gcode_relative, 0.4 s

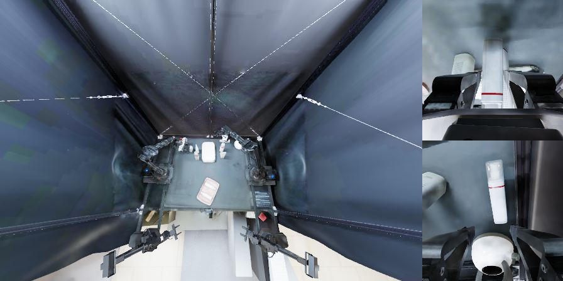R 373 -185 87, -7 -25 -97, 99 -17 -2, 51. L 252 217 88, -13 -62 -77, 98 -18 -2, 26. Camera -226 8 1254, 44 -1 -90, 1 -100 2

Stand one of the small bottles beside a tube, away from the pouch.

T1 G91 G1 X3.6 Y5.4 Z-11.0 A-0.2 B-0.1 C4.2 S50.6
T2 G91 G1 X-4.5 Y0.5 Z-8.3 A-3.0 B-0.2 C1.1 S0.0
